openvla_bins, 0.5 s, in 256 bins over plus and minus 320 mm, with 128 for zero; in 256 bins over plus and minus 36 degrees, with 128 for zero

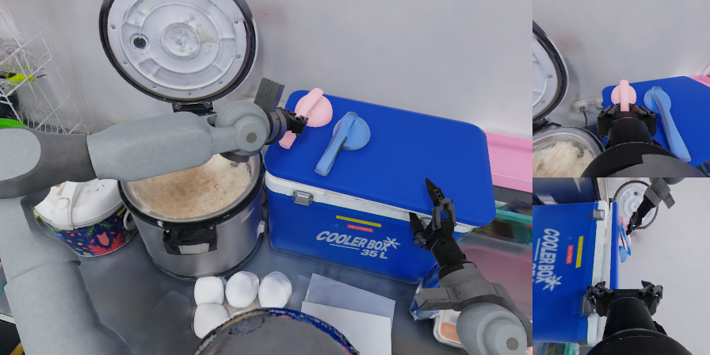R 325 36 786, -15 -76 63, 2 -64 -77, 102. L 89 -148 904, 45 -21 87, 84 42 -34, 24. Camera 1027, 2 -64 -77

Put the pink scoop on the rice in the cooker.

128 128 128 128 128 128 255 90 123 116 119 109 104 0
